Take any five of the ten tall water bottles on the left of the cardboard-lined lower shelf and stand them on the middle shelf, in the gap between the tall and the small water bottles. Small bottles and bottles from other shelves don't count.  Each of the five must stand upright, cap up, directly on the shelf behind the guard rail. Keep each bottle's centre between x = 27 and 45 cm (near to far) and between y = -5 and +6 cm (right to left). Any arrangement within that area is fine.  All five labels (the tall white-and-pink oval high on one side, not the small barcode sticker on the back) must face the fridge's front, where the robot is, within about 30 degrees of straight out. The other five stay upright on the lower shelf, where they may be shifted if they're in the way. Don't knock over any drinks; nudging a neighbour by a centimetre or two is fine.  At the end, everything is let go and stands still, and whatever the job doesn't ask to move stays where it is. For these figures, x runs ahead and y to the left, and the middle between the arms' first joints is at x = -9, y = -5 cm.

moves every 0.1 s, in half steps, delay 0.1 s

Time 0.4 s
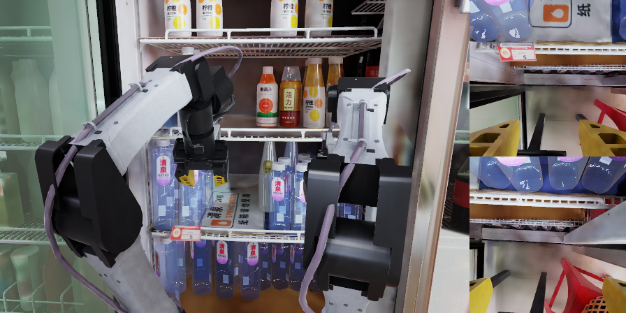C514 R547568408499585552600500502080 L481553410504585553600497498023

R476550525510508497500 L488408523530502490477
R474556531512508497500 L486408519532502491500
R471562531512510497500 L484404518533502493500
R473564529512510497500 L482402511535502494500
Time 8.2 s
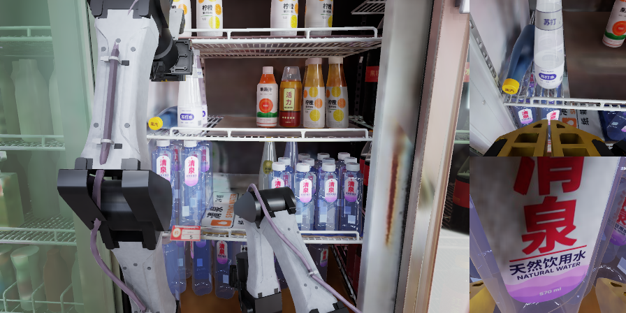C514 R509645471505520598600500495071 L467503412503536593600498498000

R501500516506498499500 L500488493
R501500518507498498500 L500488493
R504500515 L500488493
R503502510 L500488493
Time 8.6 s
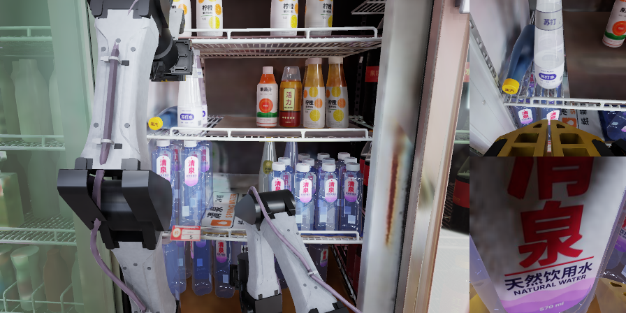C514 R508645474504517598600500496071 L467503412503536593600498498000

R504502505 L500488493
R503502502 L500488493
L500490493
L500490493
L500490493
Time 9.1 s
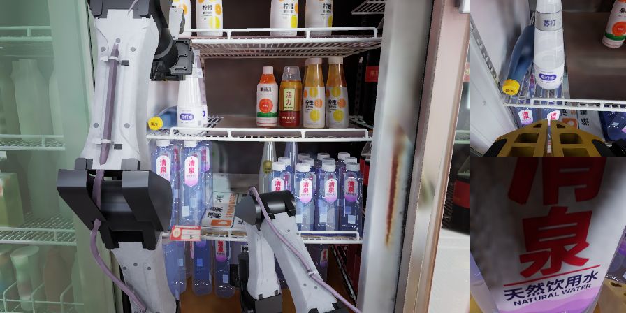C514 R508645474503517598600499497071 L467503412503535594600499498000

L501492496
L501492496
L501492496
L501492496
L501492496
L501492496
L501492496
L501492496
L501492496
L501492496
L501492496
L501492496
L501492496
L501492496
L501492496
L501494496
hold
